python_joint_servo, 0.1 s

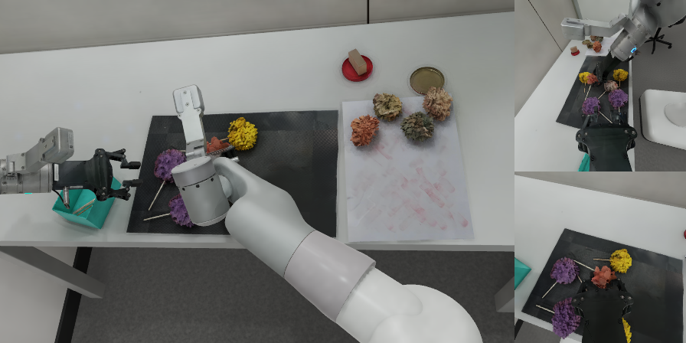R joints 56 8 -70 -71 89 36 -50, 582 80 58, 63 22 -74, 34 -94 1, 34. L joints -80 59 102 -75 -57 -6 -49, 508 207 120, 30 -76 -57, -95 -27 -14, 27. Camera 155 -205 853, 43 22 -88, 10 -98 -19
right.servo_j([0.986, 0.147, -1.219, -1.243, 1.556, 0.631, -0.873])
right.gripper.move(0.034)
left.servo_j([-1.403, 1.022, 1.772, -1.315, -0.987, -0.102, -0.858])
left.gripper.move(0.027)

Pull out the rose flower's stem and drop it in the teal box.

right.servo_j([1.012, 0.201, -1.168, -1.329, 1.627, 0.703, -0.900])
right.gripper.move(0.000)
left.servo_j([-1.343, 0.970, 1.758, -1.262, -1.011, -0.233, -0.856])
left.gripper.move(0.028)
